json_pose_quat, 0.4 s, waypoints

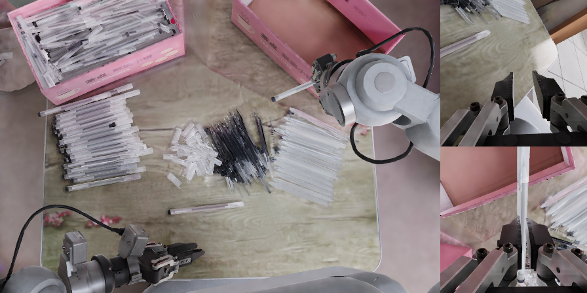R 392 -195 165, 28 8 -96, -93 -23 -29, 9. L 133 67 98, 8 -86 -50, -53 -46 71, 19. Camera 139 20 1204, 16 -3 -99, -17 -99 0
{"right": {"position": [0.392, -0.195, 0.165], "rotation": [0.119, -0.781, 0.607, -0.087], "gripper": 0.009}, "left": {"position": [0.133, 0.067, 0.098], "rotation": [0.468, 0.838, -0.224, 0.170], "gripper": 0.019}}

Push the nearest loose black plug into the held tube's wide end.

{"right": {"position": [0.502, -0.260, 0.157], "rotation": [0.091, -0.713, 0.690, -0.085], "gripper": 0.000}, "left": {"rotation": [0.467, 0.838, -0.223, 0.171], "gripper": 0.020}}
